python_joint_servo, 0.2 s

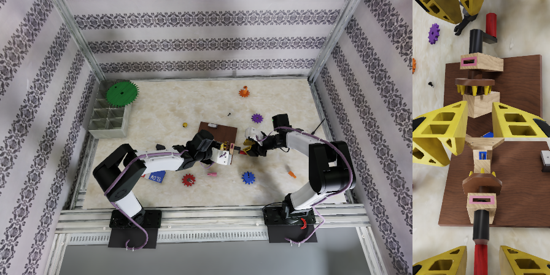R joints 6 90 42 -22 -49 -63, 280 -153 73, 16 78 -61, 98 -21 -1, 25. L joints -49 95 46 8 4 61, 265 -39 84, 43 -63 -65, -74 16 -65, 18. Camera -177 22 957, 50 0 -87, -2 -100 -1
right.servo_j([0.102, 1.568, 0.736, -0.379, -0.862, -1.105])
right.gripper.move(0.025)
left.servo_j([-0.852, 1.663, 0.811, 0.147, 0.063, 1.057])
left.gripper.move(0.018)

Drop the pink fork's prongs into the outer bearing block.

right.servo_j([0.101, 1.565, 0.727, -0.373, -0.869, -1.100])
right.gripper.move(0.024)
left.servo_j([-0.770, 1.549, 0.809, -0.084, 0.273, 0.957])
